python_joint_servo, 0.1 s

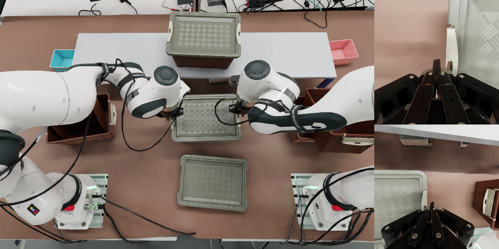R joints 10 1 40 -141 -9 139 56, 309 -186 137, 2 -10 -100, 1 -100 10, 0. L joints -41 7 -13 -135 7 138 -60, 297 135 137, 1 9 -100, 1 -100 -9, 0. Camera -43 32 1036, 32 2 -95, 0 -100 -3
right.servo_j([0.171, 0.025, 0.691, -2.465, -0.158, 2.427, 0.969])
right.gripper.move(0.000)
left.servo_j([-0.708, 0.118, -0.222, -2.357, 0.127, 2.411, -1.054])
left.gripper.move(0.000)

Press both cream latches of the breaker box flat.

right.servo_j([0.175, 0.051, 0.695, -2.443, -0.143, 2.417, 0.965])
left.servo_j([-0.711, 0.155, -0.226, -2.314, 0.121, 2.397, -1.055])
